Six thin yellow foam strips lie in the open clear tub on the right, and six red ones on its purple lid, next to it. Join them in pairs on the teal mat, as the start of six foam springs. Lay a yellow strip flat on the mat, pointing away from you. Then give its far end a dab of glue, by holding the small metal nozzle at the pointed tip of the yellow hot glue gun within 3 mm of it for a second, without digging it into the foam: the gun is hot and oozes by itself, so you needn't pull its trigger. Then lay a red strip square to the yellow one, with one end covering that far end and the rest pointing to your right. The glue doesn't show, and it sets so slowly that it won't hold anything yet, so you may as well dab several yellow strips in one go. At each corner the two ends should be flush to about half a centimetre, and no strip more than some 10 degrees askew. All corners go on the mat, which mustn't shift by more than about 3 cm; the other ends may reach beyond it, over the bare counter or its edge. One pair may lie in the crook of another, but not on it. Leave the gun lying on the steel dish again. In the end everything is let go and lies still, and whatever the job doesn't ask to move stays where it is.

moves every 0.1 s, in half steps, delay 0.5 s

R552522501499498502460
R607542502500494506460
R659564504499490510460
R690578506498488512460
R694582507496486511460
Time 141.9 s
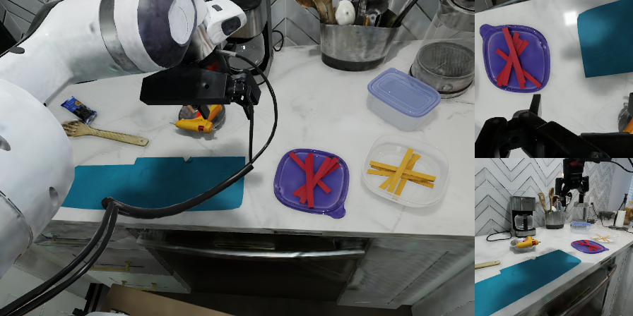C555 R482621353519598502405518526088e445551234

R684580510496484511463
R674574515496484511472
R670566522498484512481
R664548525497484514490
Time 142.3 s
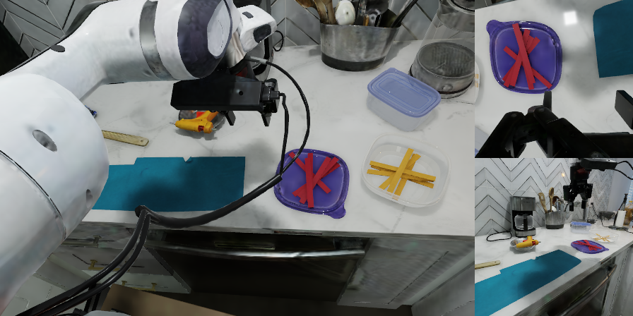C555 R495626352515599503404514524063e448551237

R664534527497486514500
R642528528498486512500
R622530526497488509500
R566528522496490507500
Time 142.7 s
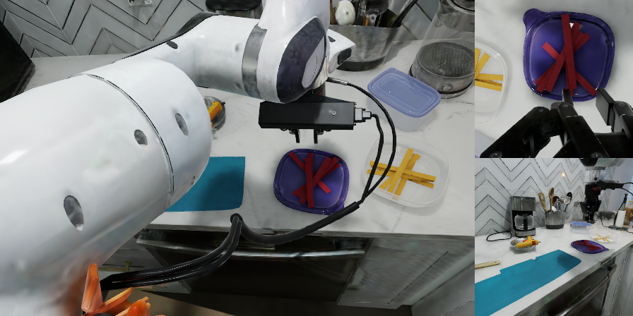C555 R519637351510600501402509519031e454549247

R520524517496492505500
R496512513498494506500
R491498510
R493490508
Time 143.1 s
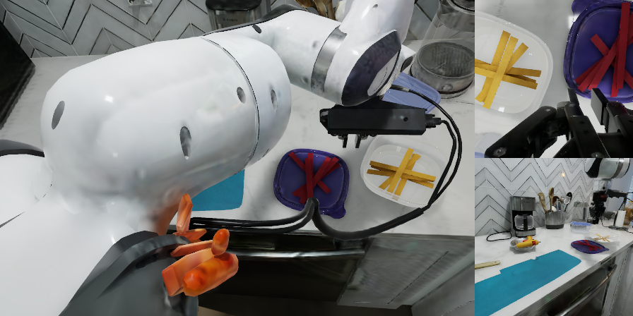C555 R543645352503600501401503512021e464551262

R496490507
R496490507
R496490505
R496490505
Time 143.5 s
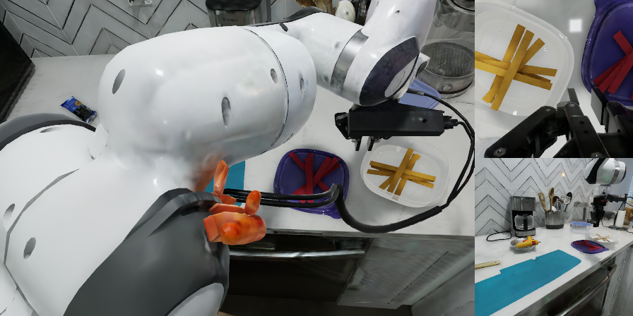C555 R549651353501600499400501510021e468553269

R499492504
R499496502
hold
hold
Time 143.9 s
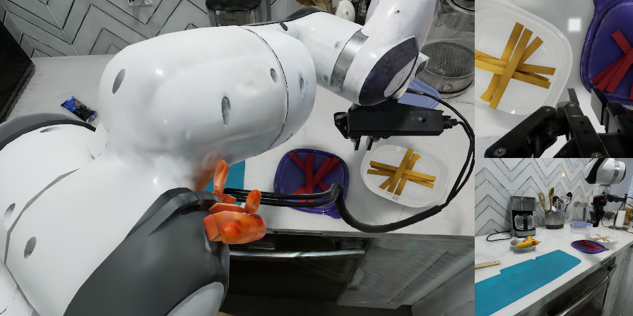C555 R548650354501600500400501509021e468553269

hold
hold
R552522502499522496511
R604542505500544494511
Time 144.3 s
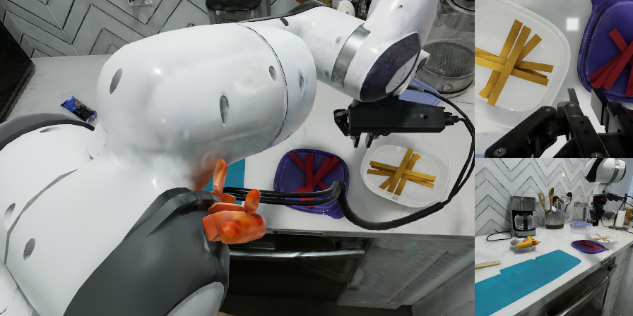C555 R548649354500600500400500508021e468553269

R650560505499568491509
R680574511500582487500
R668582514498580487500
R646582519496574486500
R590566519497546491500
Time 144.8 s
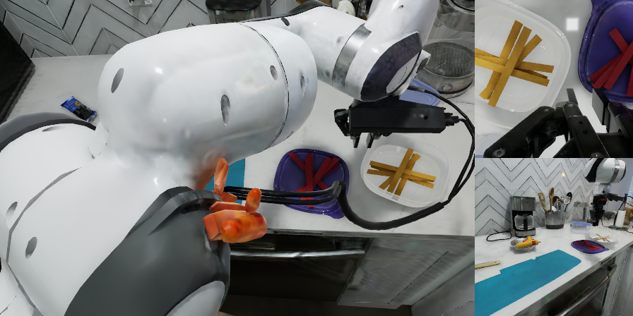C555 R549650354500600500401500512027e469554271

R544550519500520494500
R516536514502506494500
R504528508502504494500
R498526506504504495500
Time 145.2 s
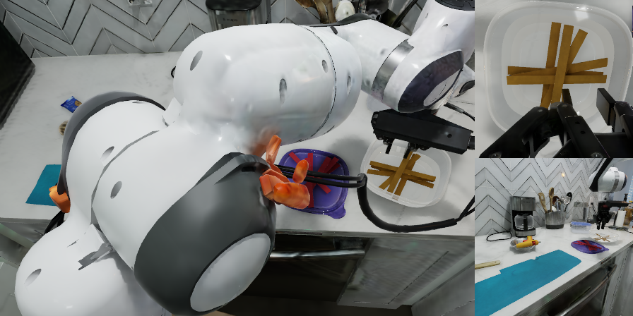C555 R570659353503600499411503545032e477559281

R494528504504504495500
R495522503504504495500
R497516501502504494500
R500508500504504495500
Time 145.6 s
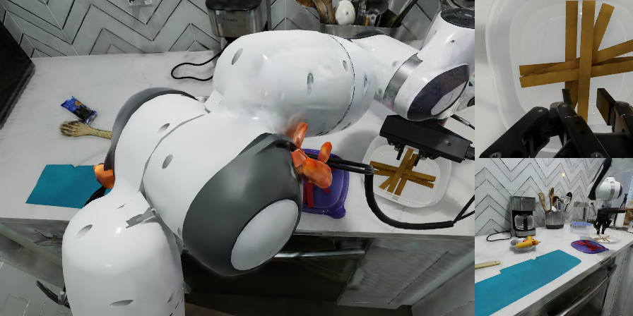C555 R577668355504600496417505555032e483565289

R500504500504504495500
R500502500504506495500
R500502500504504495500
R498502499501504496500
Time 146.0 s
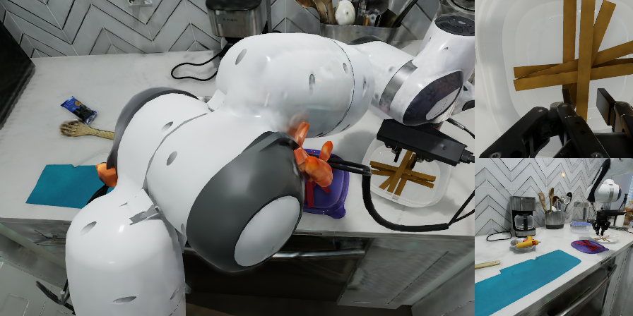C555 R576671355504600496416505555032e483566289

R497498497
R497496497
R497494495
R497494495
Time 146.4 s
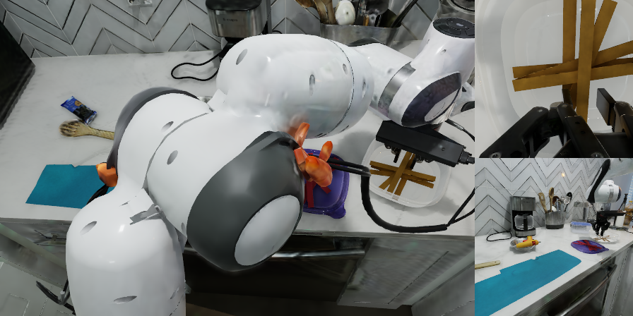C555 R576672355505600497417506555032e483566290

R499494496
R501496496
R501500496
R503502497
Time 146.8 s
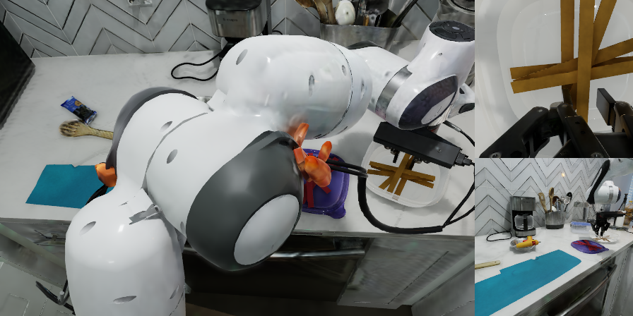C555 R576673356505600498418506556032e483566290

R503502497
hold
hold
hold
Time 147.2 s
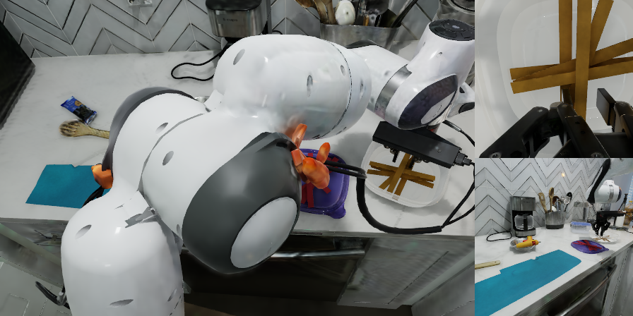C555 R576672356506600498418506557032e482565289

R502500501500500500468
R500500500500500500468
R500500500500500500471
R500502500500500500480
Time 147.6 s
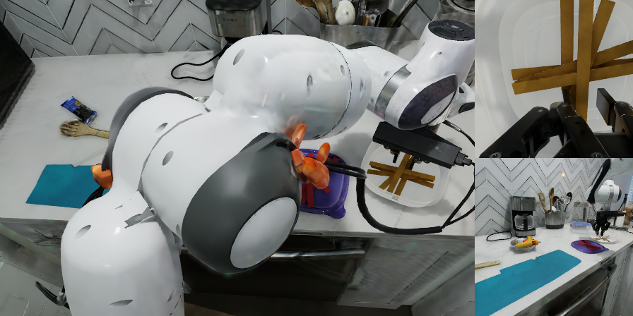C555 R576672355506600497418506556032e482565289

R500502500500500500489
R500502500500500500490
R494440500500500500490
R489380503
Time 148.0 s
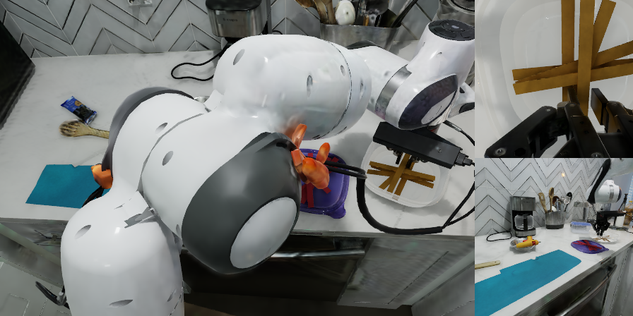C555 R576672355506600497418506556016e482565289

R448346506501496503490
R409334508501492504490
R344394512501478509490
R295458514503464511490
R301502508503462511490
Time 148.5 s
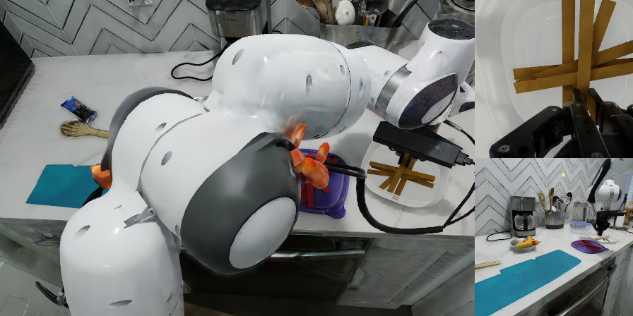C555 R576670355507600497418507556011e481564288

R327516500501462511490
R408510491502472507490
R475504487503482503490
R508500488504488501490
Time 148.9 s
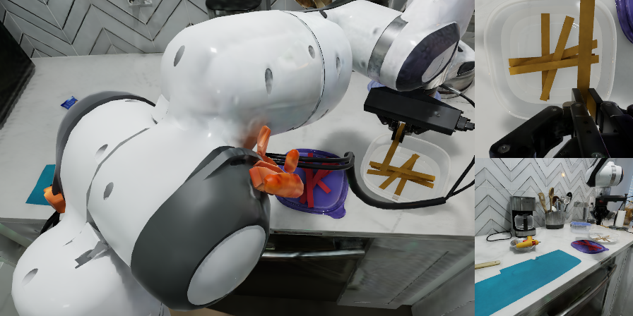C555 R564649358506600499414506551011e474558280

R517500493504492499490
R511500497504494499490
R506498502504494499490
R504498501504494501490
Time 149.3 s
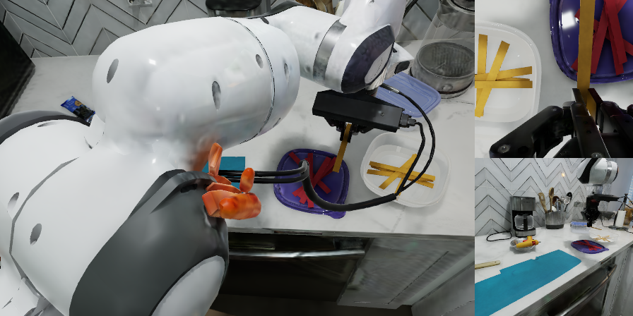C555 R541651360500600498407501538011e467553271

R504498501504494501490
R504498501
hold
R496498505
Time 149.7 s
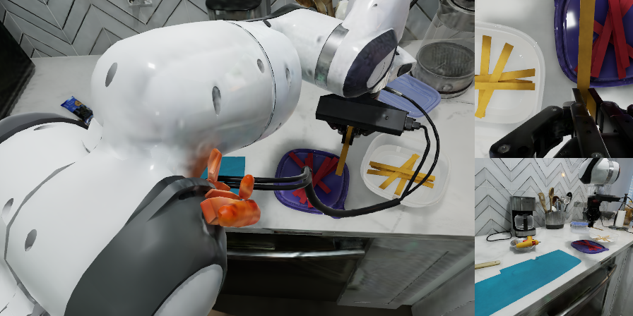C555 R542651358500600498407501536011e467553271

R494498504
R494498504
R495498503
hold
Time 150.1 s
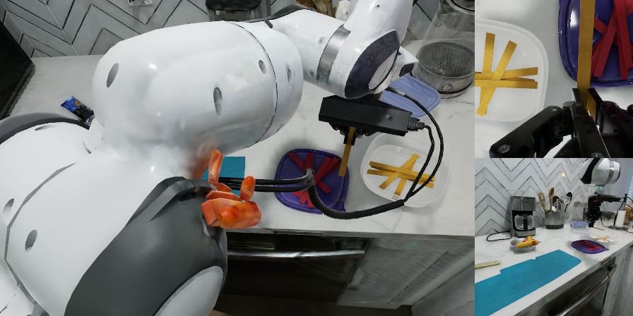C555 R543651358501600499406501534011e467553270

hold
hold
hold
R437512492498496499490
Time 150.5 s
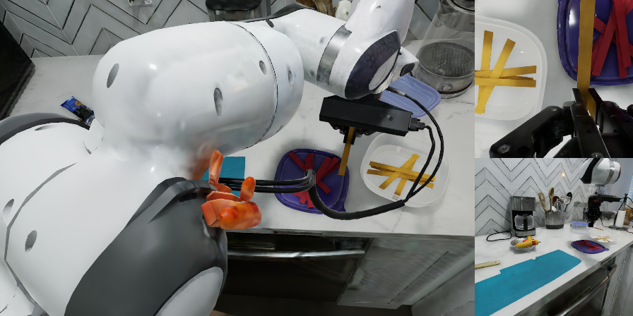C555 R542651359500600500406500534011e467553270

R376522486498492499490
R319530480499488497490
R290530473499486496490
R288528466500484494490
R296526460502484494490
R311526461502484494490
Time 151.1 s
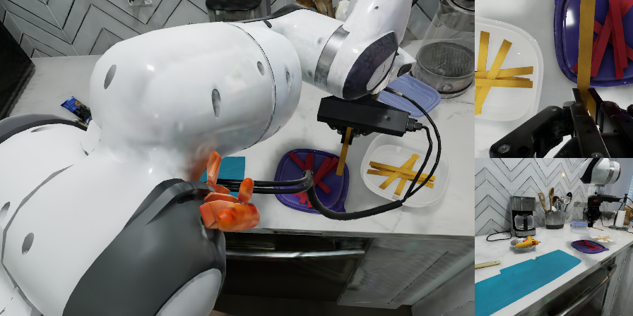C555 R539652359499600500405499532011e466552269

R321528462502484494490
R324528465502486494490
R325528469501486496490
R328530473501488496490
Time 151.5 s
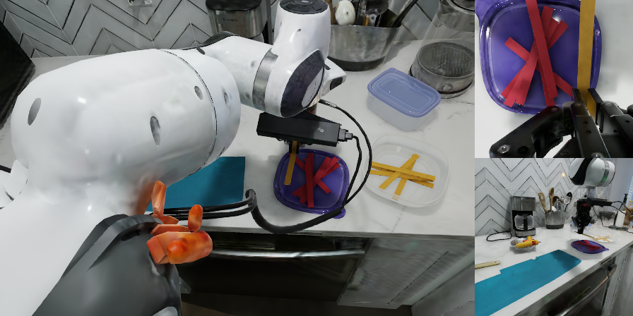C555 R509657358498600499403498524011e459550258

R332530478503488499490
R368534484503494499490
R401536488
R463536496
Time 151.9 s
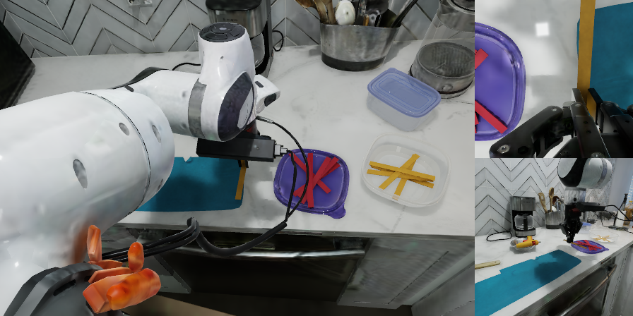C555 R481661353499600499401499514011e453549247

R509534503
R527534509499506502490
R526536511
R519528513
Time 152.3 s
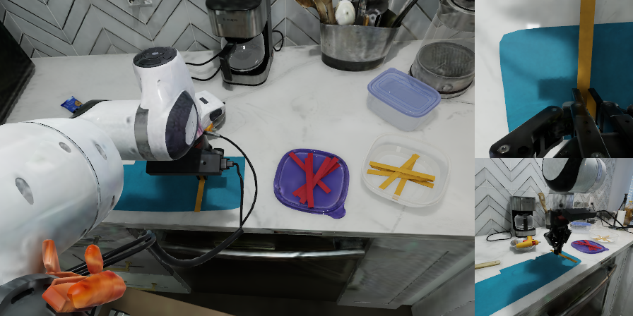C555 R458666350500600499400500506011e450550242

R511520512
R507512511
R507506511
R507504511
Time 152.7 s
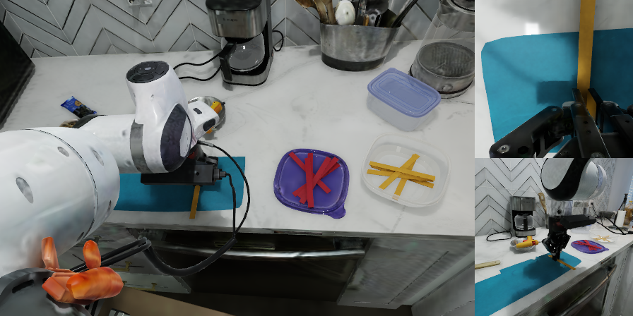C555 R455670348501600501400501507011e450550242

R505504510
R503502509
R499500508
R497498508
